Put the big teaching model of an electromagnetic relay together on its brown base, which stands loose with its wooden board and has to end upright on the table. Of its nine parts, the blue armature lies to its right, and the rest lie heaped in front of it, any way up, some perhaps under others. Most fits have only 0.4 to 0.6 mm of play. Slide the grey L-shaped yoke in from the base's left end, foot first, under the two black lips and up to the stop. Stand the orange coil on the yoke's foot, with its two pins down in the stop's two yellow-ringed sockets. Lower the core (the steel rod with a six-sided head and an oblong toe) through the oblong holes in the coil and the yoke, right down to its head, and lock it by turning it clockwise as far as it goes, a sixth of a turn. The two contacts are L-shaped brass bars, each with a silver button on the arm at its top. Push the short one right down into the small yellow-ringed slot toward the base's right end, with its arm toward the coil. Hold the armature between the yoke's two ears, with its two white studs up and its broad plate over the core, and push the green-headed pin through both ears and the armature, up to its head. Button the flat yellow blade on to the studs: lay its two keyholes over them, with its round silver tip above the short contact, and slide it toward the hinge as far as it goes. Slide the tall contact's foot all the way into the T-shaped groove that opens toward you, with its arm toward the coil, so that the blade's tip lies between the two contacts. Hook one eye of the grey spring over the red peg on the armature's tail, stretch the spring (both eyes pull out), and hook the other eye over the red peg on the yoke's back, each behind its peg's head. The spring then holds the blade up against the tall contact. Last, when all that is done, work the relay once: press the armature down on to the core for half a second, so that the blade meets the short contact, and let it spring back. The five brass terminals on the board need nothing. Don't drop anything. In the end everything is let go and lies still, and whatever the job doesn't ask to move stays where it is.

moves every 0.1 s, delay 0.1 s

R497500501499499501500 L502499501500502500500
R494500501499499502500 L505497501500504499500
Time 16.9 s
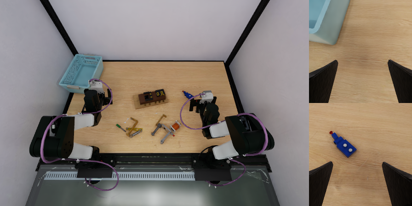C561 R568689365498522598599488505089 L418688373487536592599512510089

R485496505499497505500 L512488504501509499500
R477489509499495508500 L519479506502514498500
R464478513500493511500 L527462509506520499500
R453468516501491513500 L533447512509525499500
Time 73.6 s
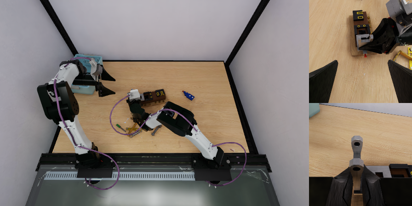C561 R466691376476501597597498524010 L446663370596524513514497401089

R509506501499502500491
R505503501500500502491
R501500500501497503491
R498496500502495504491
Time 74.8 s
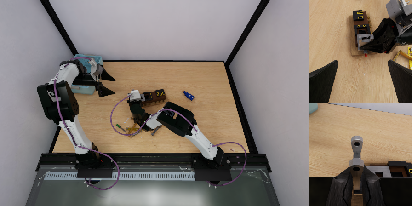C561 R467692375477501597597498523010 L446663370596524513514497401089

R505500503
R505499503
R505500503
R505500503
R504500502
R502500501
R502500501
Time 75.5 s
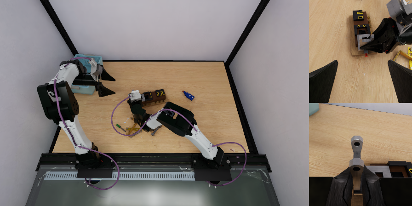C561 R467692375476501597597499524010 L446663370596524513514497401089

R502500502
R502500501
R502500501
R502500501
R502500501
R502500501
R502500501
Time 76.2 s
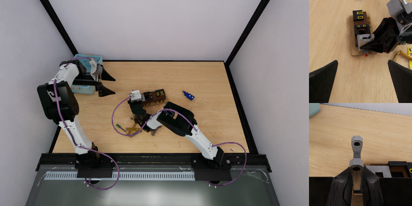C561 R467692375475500597597500525010 L446663370596524513514497401089

R502501501
R498499499
R495497496500499500491
R492497497
R490496497500500499491
R488495497
R486494497
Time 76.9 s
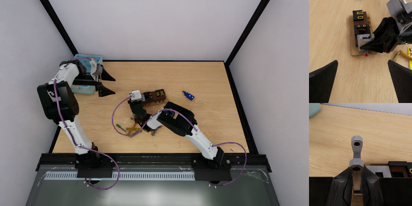C561 R467692375475501597597500525010 L446663370596524513514497401089

R487492497
R488490498
R489489497
R489488497
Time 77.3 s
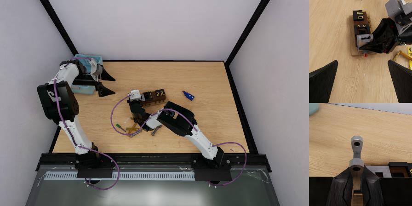C561 R467692376476502597597499524010 L446663370596524513514497401089

R492489499
R494490500
R495492500
R495493499502500501491
R495494498
R495494498
R495494498
R495494498
R495494498
R495494498
R496494499
R497494500
R498494501
R498494501
R498495501
R498496500
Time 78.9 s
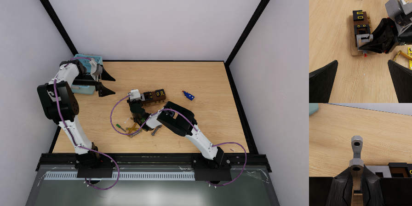C561 R467691376477502597597498523010 L446663370596524513514497401089

R498498500
hold
R499501499
R499502499
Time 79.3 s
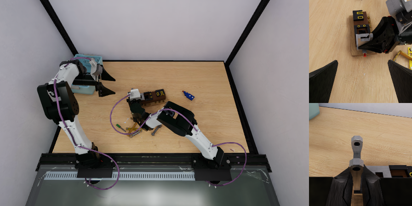C561 R466690376477500597597500523010 L446663370596524513514497401089

R499503499
R500503499
R500503499
R500503499
R500503499
R500503499
R500500499
R500498500500500500491
R497496499501498502491
R494495498501496503491
R498499498500498501491
R502504499499500500491
R506509499498502498491
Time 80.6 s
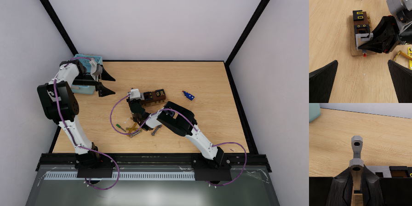C561 R466689376477499597597500523010 L446663370596524513514497401089

R509513499497504496491
R506511499498502498491
R502508498499499499491
R497505497499496501491
